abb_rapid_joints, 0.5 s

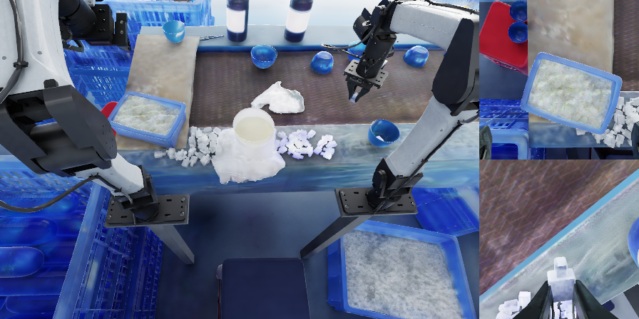R joints 5 98 77 -72 1 43, 293 -290 114, -6 -3 -100, -62 -78 6, 17. L joints 13 77 97 -84 5 11, 272 358 308, 44 1 -90, 1 -100 0, 98. Camera -240 101 677, 50 -5 -86, -5 -100 3
T_ROB_R: MoveAbsJ [4.9,98.0,76.9,-72.1,1.5,43.5], vmax, fine, tool0;
T_ROB_R: g_MoveTo 16.5;
T_ROB_L: MoveAbsJ [13.2,77.2,97.2,-84.4,5.2,11.5], vmax, fine, tool0;
T_ROB_L: g_MoveTo 98.1;

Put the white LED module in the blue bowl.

T_ROB_R: MoveAbsJ [-6.1,86.9,65.7,-69.8,0.8,41.8], vmax, fine, tool0;
T_ROB_R: g_MoveTo 10.4;
T_ROB_L: g_MoveTo 98.2;
